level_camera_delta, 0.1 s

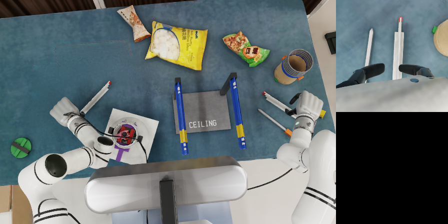R 456 1051 264, -30 94 18, 55 1 84, 23, tips 2 100 118, -13 122 146, -18 69 92, -34 75 80, -50 77 69. L -344 1077 255, 23 94 26, -75 0 66, 21, tips -2 99 116, 17 120 145, 21 69 88, 37 74 78, 53 78 69. Camera 1119, 0 97 23, 100 0 0

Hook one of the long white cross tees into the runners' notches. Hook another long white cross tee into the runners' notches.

R508512500500503500498t500499501i500500500 L500500500500500500499t500500500i500500500m500500500
